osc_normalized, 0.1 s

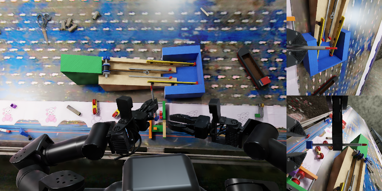R 266 -59 201, 21 89 -41, 65 -44 -62, 33. L 341 9 225, 65 -44 -62, -22 -89 41, 7. Camera 153 -7 1102, 24 7 -97, 1 -100 -7

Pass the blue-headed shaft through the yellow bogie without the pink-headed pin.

[0.020, -0.004, -0.041, 0.069, -0.065, 0.068, 0.34, -0.009, 0.009, 0.002, -0.050, -0.064, -0.092, 1.00]
